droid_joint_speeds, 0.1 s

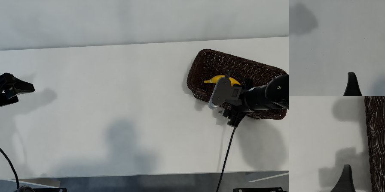R joints 2 84 -33 28 21 -88, 281 -253 58, 39 15 -91, 85 -43 29, 55. L joints 27 63 -48 -34 63 20, 252 315 202, 51 -27 -81, 21 -88 43, 55. Camera 12 -14 569, 52 3 -86, 0 -100 -4

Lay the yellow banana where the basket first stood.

[-0.09, -0.35, -0.06, -0.36, 0.40, 0.29, 0.45, 0.00, 0.00, 0.00, 0.00, 0.00, 0.00, 0.45]
